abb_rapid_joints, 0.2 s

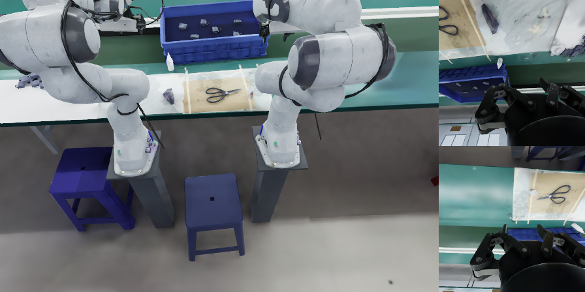R joints 1 -59 -1 -171 -2 128 -2, 317 -308 276, 28 -2 -96, -2 100 -3, 81. L joints -3 -47 3 -166 3 145 0, 397 300 297, 43 -2 -90, 6 100 1, 82. Camera -710 -24 934, 59 -2 -80, -6 -100 -1
T_ROB_R: MoveAbsJ [0.6,-59.1,-0.9,-170.8,-1.8,128.1,-2.0], vmax, fine, tool0;
T_ROB_R: g_MoveTo 81.3;
T_ROB_L: MoveAbsJ [-3.1,-46.7,2.7,-166.1,2.9,145.2,-0.1], vmax, fine, tool0;
T_ROB_L: g_MoveTo 82.1;

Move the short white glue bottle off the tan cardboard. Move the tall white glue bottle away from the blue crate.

T_ROB_R: MoveAbsJ [3.0,-54.4,1.8,-173.7,0.6,132.4,1.9], vmax, fine, tool0;
T_ROB_R: g_MoveTo 75.0;
T_ROB_L: MoveAbsJ [-5.4,-36.2,1.1,-165.0,1.7,153.2,-2.1], vmax, fine, tool0;
T_ROB_L: g_MoveTo 75.8;
